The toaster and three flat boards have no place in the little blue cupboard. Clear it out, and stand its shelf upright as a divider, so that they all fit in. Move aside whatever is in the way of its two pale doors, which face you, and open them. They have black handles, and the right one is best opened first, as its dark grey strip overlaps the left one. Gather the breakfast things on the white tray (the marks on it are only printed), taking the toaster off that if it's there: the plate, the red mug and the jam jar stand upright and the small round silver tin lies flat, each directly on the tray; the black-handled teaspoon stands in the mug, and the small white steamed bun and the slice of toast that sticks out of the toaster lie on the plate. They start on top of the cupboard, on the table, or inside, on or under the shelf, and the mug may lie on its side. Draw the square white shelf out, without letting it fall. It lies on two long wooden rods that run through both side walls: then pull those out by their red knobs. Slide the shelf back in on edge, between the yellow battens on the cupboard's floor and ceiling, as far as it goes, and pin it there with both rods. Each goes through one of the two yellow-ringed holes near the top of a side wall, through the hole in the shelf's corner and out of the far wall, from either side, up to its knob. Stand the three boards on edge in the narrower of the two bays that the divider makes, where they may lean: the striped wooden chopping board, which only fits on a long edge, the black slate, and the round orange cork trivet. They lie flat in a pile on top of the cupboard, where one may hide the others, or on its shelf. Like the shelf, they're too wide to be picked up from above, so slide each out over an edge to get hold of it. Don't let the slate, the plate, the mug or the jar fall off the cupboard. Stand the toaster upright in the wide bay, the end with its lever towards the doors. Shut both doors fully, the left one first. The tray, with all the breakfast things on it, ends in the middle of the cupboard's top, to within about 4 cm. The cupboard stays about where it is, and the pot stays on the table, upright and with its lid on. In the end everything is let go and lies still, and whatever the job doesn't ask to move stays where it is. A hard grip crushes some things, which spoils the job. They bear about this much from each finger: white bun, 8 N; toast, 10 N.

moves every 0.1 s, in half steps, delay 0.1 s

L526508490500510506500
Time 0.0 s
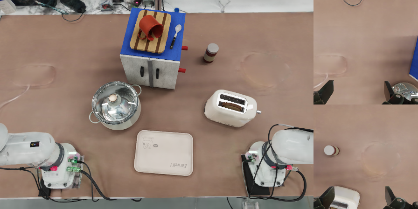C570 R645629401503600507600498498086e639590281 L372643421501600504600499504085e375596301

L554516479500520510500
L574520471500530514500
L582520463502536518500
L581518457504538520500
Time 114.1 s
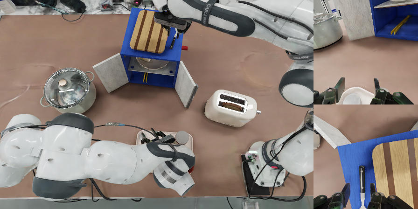C570 R520671398500600500405500532036e606608315 L488743307451541577587524543051e443625265

L499440574488542532500
L499440572488544532475
L499438572486544530475
L499438570486544530475
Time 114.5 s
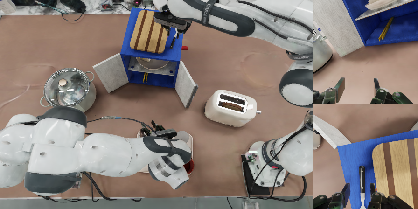C570 R520671398500600500405500532036e606608315 L489738318459538583587543523035e439620268

L499438570486544530491
L499438570488544532500
L499440570488544532500
L499440568488544532500
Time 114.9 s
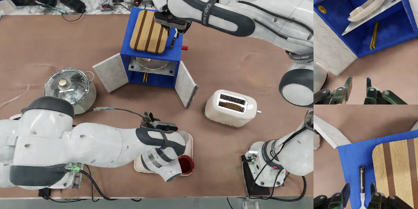C570 R520671398500600500405500532036e606608315 L490733328470539587581559502026e433613272

L499440568488544530500
L499440568488544530500
L499438568488544530500
L497438566488544530500
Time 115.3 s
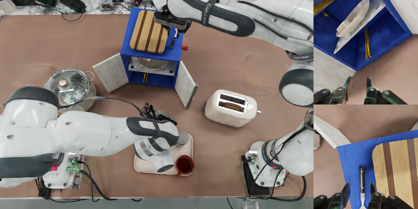C570 R520671398500600500405500532036e606608315 L491729338480542589568571481026e426608276

L499438564488544530500
L499438564488544530500
L499438564488544532500
L499438564488544532500
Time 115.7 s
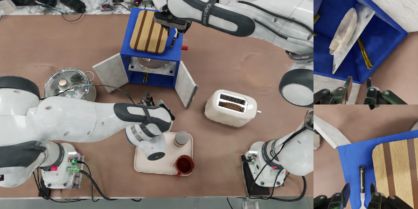C570 R520671398500600500405500532036e606608315 L491724349491547588549579463026e418602280

L499438564490544530500
L499438562490544530500
L497438562490544530500
L499438562490544530500
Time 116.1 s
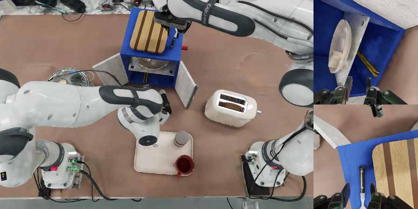C570 R520671398500600500405500532036e606608315 L492719359500554584525582448026e410599283

L499438562492544530500
L499444562492540528500
L499450556494536526500
L503456546498530520500
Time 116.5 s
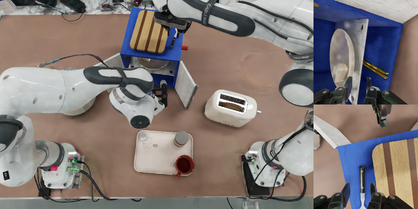C570 R520671398500600500405500532036e606608315 L492714368507561579501579438026e405596286

L508468538502520512500
L510480530504512504500
L512486526504508502500
L514488522506506500500
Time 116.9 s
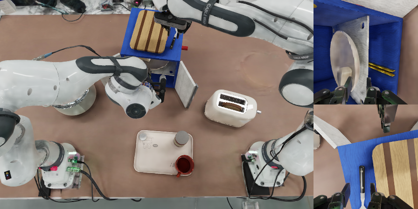C570 R520671398500600500405500532036e606608315 L491713372509563577493577437026e403596287

L514490524506506500500
L516494526506506500500
L518498530506504500500
L518502532506504500500
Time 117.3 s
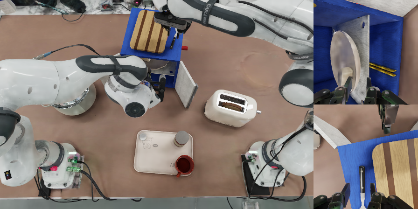C570 R520671398500600500405500532036e606608315 L491713373509563577492577437026e403596287

L518502530506504498500
L518498526504504498500
L518494520
L518490518506502498500
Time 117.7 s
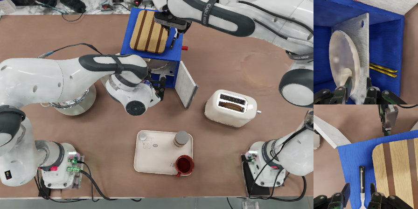C570 R520671398500600500405500532036e606608315 L491715375509563577491577437026e405597288

L516488516506502498500
L516488514506502498500
L514490512
L508494508
